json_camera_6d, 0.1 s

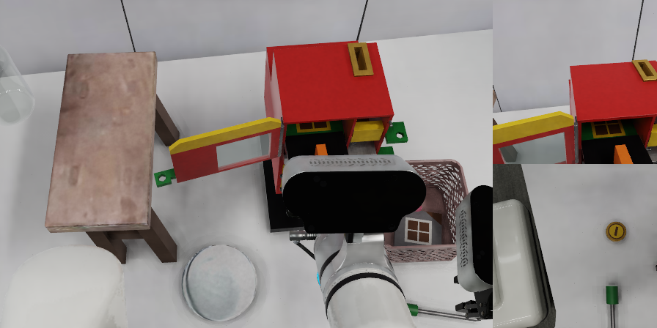R 276 160 724, -16 45 88, 12 -88 47, 31. L 84 13 614, -1 -43 90, 100 -3 0, 10. Camera 834, 0 -47 -88
{"right": {"position": [0.276, 0.160, 0.724], "rotation": [-0.980, -0.180, -0.090, 0.118, -0.877, 0.466], "gripper": 0.031}, "left": {"position": [0.084, 0.013, 0.614], "rotation": [-0.027, -0.901, -0.433, 1.000, -0.030, -0.001], "gripper": 0.010}}

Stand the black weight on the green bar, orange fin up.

{"right": {"position": [0.276, 0.160, 0.724], "rotation": [-0.980, -0.180, -0.089, 0.118, -0.877, 0.466], "gripper": 0.032}, "left": {"position": [0.084, 0.002, 0.623], "rotation": [-0.029, -0.878, -0.478, 1.000, -0.031, -0.005], "gripper": 0.000}}
